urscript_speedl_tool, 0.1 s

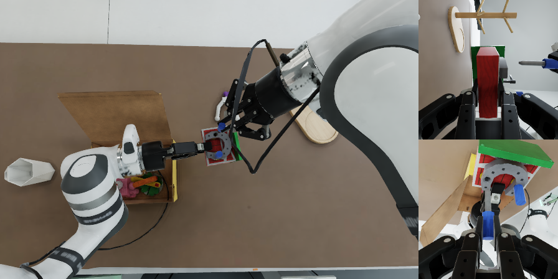R 46 454 103, -60 76 -25, 39 1 -92, 15. L 7 561 66, 98 7 17, 7 -100 2, 28. Camera 751, 2 99 15, 100 -2 0

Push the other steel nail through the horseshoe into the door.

speedl(in_tool([0.020, 0.000, 0.022, 0.01, 0.00, 0.04]), a=5) # right
rq_move(254) # right
speedl(in_tool([0.000, 0.000, 0.000, 0.00, 0.00, 0.00]), a=5) # left
rq_move(255) # left
